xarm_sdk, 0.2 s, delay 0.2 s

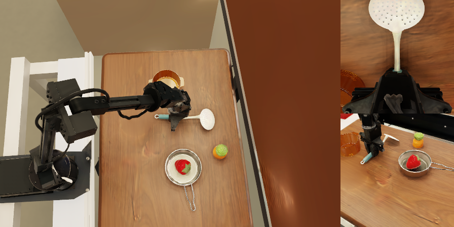R 313 126 16, 0 0 -100, -19 -98 0, 13. Camera 277 -122 829, 3 30 -95, 100 -10 0
arm.set_servo_cartesian([313.2, 126.0, 15.6, -179.8, 0.1, -11.0])
arm.set_gripper_position(192)

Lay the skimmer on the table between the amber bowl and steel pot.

arm.set_servo_cartesian([315.3, 123.1, 15.4, -179.9, 0.4, -11.7])
arm.set_gripper_position(0)
